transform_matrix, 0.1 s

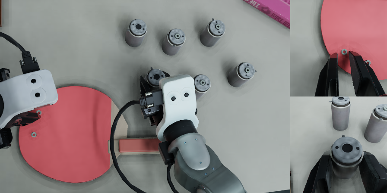R 353 -145 27, 89 22 -40, 24 -97 0, 31. L 303 43 25, 11 -49 -87, -97 -24 1, 13. Camera 147 -3 733, 24 -17 -96, -6 -98 16
right matrix: 0.393 0.240 0.887 0.353 0.093 -0.971 0.222 -0.145 0.915 -0.005 -0.404 0.027; gripper: 0.031
left matrix: 0.216 -0.970 0.115 0.303 -0.839 -0.244 -0.485 0.043 0.499 0.008 -0.867 0.025; gripper: 0.013

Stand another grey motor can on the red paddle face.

right matrix: 0.393 0.240 0.887 0.352 0.093 -0.971 0.222 -0.145 0.915 -0.005 -0.404 0.033; gripper: 0.025
left matrix: 0.214 -0.969 0.121 0.303 -0.840 -0.246 -0.484 0.043 0.499 0.002 -0.867 0.023
